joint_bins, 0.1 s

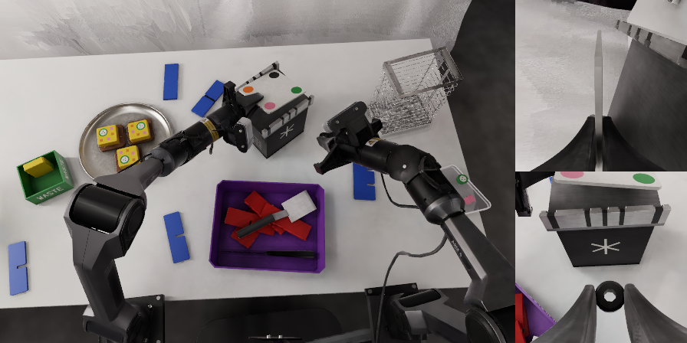R joints 14 78 -52 41 30 -53, 347 -145 221, 60 45 -67, 60 -80 0, 20. L joints -15 117 -68 45 -45 44, 473 1 189, 63 -76 -16, -29 -4 -95, 4. Camera -2 0 906, 38 1 -93, -4 -100 -2

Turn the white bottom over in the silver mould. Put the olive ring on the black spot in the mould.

128 128 128 128 128 128 37 128 130 128 127 127 139 0
